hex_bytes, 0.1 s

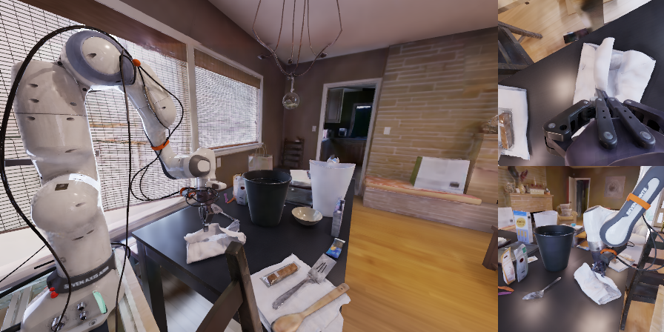R -183 440 675, 2 96 -28, -55 24 80, 3. Camera 544, 0 23 97, 100 -1 0

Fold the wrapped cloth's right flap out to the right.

80D79F7FD6C47D07EEFFD
